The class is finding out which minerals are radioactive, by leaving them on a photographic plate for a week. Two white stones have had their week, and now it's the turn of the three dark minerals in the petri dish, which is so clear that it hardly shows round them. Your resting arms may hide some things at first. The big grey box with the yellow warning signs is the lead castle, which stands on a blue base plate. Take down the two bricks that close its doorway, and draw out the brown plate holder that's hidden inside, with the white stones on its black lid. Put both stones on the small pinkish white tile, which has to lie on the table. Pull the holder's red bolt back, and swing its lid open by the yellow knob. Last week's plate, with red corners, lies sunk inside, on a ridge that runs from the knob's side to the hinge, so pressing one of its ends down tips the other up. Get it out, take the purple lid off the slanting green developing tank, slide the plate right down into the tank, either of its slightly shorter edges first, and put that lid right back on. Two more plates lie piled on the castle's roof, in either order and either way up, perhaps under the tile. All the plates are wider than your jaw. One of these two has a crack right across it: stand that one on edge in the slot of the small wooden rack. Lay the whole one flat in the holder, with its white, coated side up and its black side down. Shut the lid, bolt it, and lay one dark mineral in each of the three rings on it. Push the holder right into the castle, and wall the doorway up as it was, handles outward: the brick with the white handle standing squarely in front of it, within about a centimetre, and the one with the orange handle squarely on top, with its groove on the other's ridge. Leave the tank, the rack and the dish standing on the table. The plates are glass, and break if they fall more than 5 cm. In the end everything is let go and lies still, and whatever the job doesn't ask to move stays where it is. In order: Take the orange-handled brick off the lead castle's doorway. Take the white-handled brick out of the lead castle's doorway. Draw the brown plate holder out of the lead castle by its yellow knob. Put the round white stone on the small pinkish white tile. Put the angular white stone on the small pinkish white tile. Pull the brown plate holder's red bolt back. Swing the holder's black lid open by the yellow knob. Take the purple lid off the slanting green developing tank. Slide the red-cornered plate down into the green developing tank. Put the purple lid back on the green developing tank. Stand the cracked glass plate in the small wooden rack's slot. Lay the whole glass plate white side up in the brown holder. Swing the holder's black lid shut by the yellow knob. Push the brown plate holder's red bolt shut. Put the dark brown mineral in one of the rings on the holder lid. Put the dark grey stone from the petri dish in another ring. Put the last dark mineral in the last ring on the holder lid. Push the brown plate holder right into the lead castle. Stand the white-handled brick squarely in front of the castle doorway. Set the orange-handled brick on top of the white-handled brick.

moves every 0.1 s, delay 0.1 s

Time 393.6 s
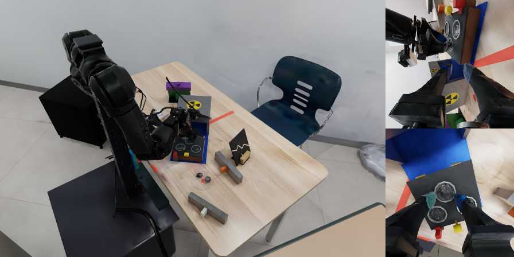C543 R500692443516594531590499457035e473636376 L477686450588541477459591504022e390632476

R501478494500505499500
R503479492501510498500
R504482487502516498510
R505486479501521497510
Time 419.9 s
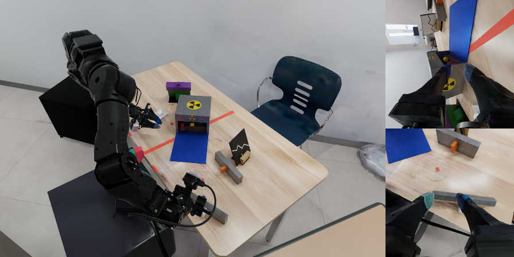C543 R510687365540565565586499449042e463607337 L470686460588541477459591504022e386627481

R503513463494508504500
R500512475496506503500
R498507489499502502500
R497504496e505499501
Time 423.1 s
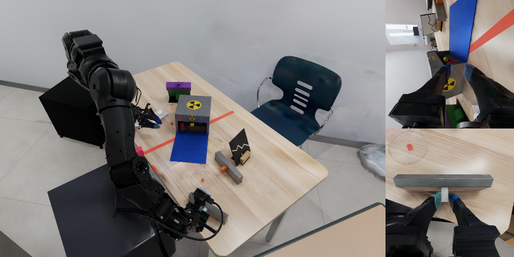C543 R514700361540573556582500442012e467615342 L470686460588541477459591504022e386627481

R500470522504495499490
R498469542505491499490
R492473554504488500490
R487481564505487501490
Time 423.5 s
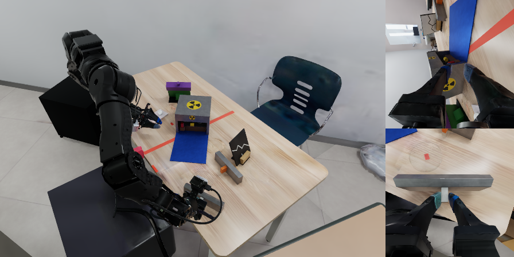C543 R511692370534573559586501450012e467608338 L470686460588541477459591504022e386627481

R488486566504488500490e508500502
R490491568504490499490e506511507
R491493570505490499490
R493495570505491499490
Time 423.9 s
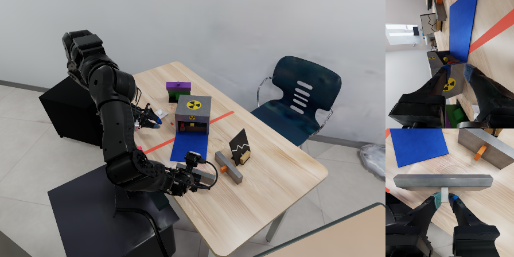C543 R505690393522574563593502464012e469609339 L470686460588541477459591504022e386627481

R494496570505491499490
R498496571505492497490
R500497571505492497490
R501498571505492497490
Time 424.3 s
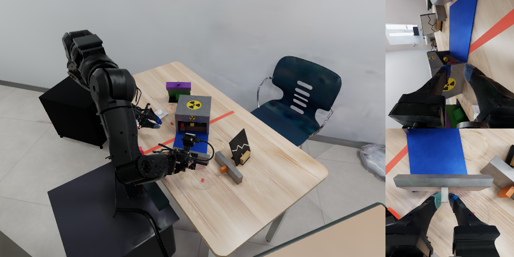C543 R502693422515574566597501477012e470623351 L470686460588541477459591504022e386627481

R503500569504492498490
R503502563503493499490
R504502557504494498490
R504500542503495498490
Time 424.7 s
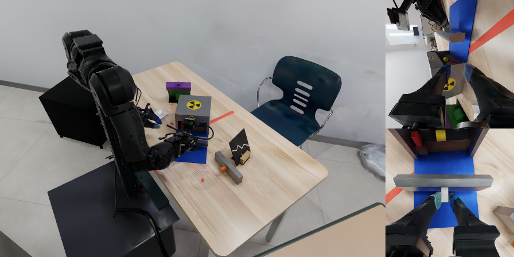C543 R502696445510573567599499486012e472633366 L470686460588541477459591504022e386627481

R503499530503496500490
R503497517503498500490
R503495509503499500490
R501493506504499500490
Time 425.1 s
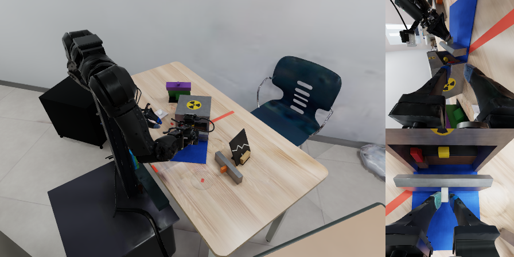C543 R503697451508574567599499489012e474635374 L470686460588541477459591504022e386627481

R501493507504499499490
R501493507504499499490
R501493506503499500490
R501494505
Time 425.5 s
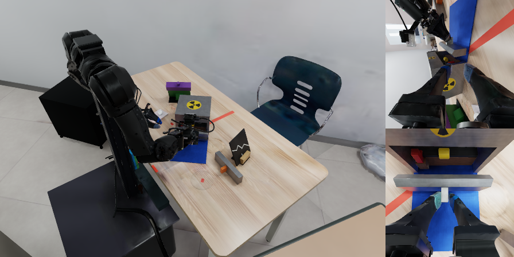C543 R503697452508573568599499489012e474635374 L470686460588541477459591504022e386627481

R501495504
R501498502
R501499501
hold
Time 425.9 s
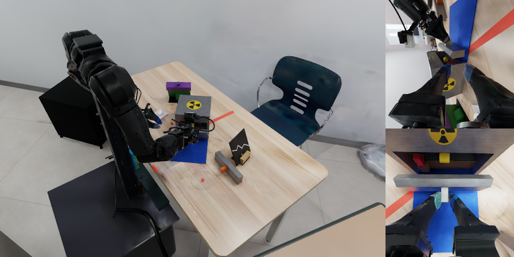C543 R503696453508572569599499490012e475635374 L470686460588541477459591504022e386627481

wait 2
R501503507501501500490
R502505514
R500508512
R500511507
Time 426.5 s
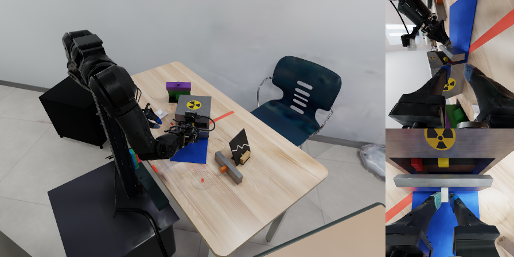C543 R503697457508570571599500489012e475636377 L470686460588541477459591504022e386627481

R500509500500500499523
R499504499500500499523
R499504497498500500517
R497506496497500500500
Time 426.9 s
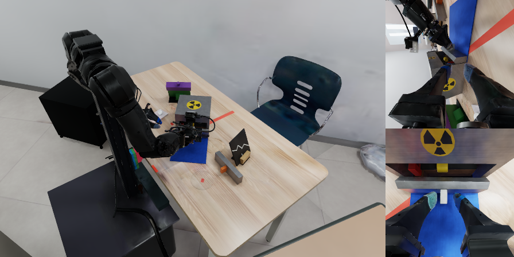C543 R504698458509568572599499489033e475636379 L470686460588541477459591504022e386627481

R498506496497500500500
R497507495497500500500
R498506496
R499505497
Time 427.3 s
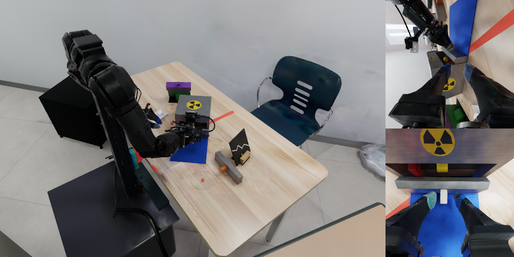C543 R504698458509569572599499488033e475636379 L470686460588541477459591504022e386627481

R499503497
R499502498
R499502498
R500501498
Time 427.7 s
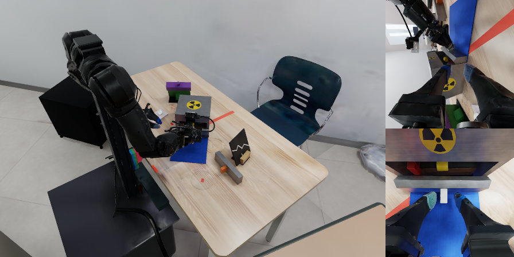C543 R504698458509569571599499488033e474636378 L470686460588541477459591504022e386627481

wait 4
R499493494
R498486488
R502479478501504500509
R506474471501508500509
R516479459501517500505
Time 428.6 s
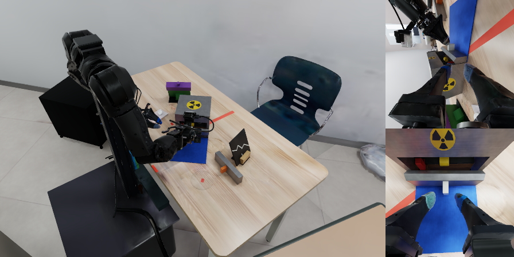C543 R503692449512570570599499484041e472634369 L470686460588541477459591504022e386627481

R524483451502524500500
R529494445500527500500
R531499445500528500500
R533502445499528500500
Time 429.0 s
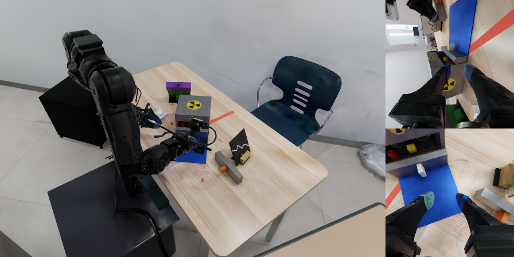C543 R514689429537570561586500449041e467630357 L470686460588541477459591504022e386627481

R534505444498528499500
R532505450499526499500e486501496
R528507454500523500500e488503501
R521505468502518501500
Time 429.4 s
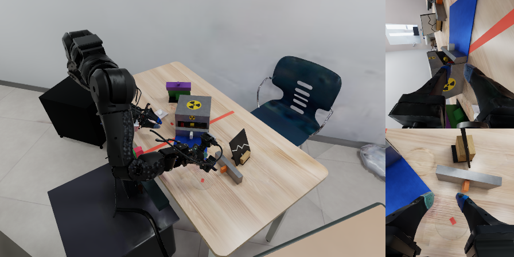C543 R525690411555570545566498425041e462629353 L470686460588541477459591504022e386627481

R516504477501513501500
R509502490501506500500
R505500496
R503498500
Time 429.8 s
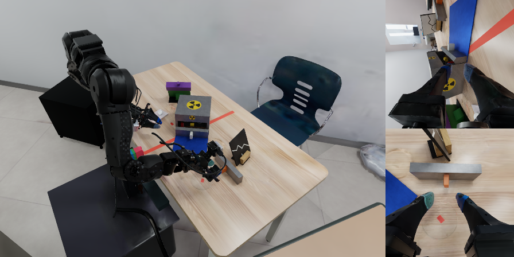C543 R530692403560571537554498416041e461629354 L470686460588541477459591504022e386627481

R503498501
R503498501
R503498501
R502499500
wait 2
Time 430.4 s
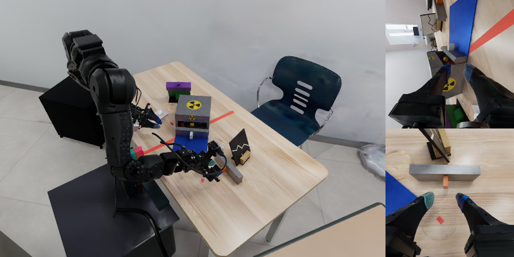C543 R531692403560570537554499416041e462630355 L470686460588541477459591504022e386627481

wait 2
R505505503
R509510506
R513516509
R514520511
R512518509
